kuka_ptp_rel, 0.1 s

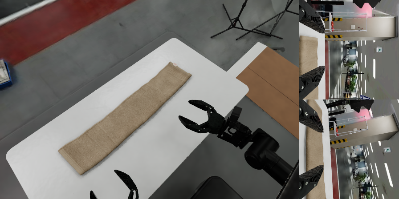R joints 31 -1 -4 -123 -13 2 19, 452 -186 175, 96 27 -5, 26 -95 -16, 94. L joints 32 7 -2 -117 3 -13 6, 450 236 177, 100 0 6, 0 -100 -1, 94. Camera 245 184 888, 39 -35 -85, -68 -74 0

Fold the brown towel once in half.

R: PTP_REL {A1 -0.98, A2 -2.36, A3 -1.22, A4 -0.95, A5 0.13, A6 3.50, A7 1.11}
R: GRIP(88.2)
L: PTP_REL {A1 0.09, A2 1.75, A3 0.55, A4 -2.26, A5 -0.42, A6 4.46, A7 -1.28}
L: GRIP(88.3)
